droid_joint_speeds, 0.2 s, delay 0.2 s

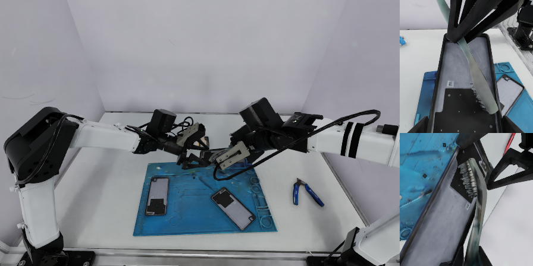R joints 49 87 70 -31 9 -88, 297 -102 198, 56 39 -73, 51 53 67, 14. L joints -40 110 69 7 49 26, 295 -11 153, -6 -93 -37, -100 6 1, 73. Camera -168 5 656, 76 1 -65, 2 -100 1

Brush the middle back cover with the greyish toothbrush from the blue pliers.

[-0.01, 0.00, -0.01, 0.00, -0.01, 0.00, 1.00, -0.02, -0.01, 0.00, -0.03, -0.02, -0.01, 0.33]
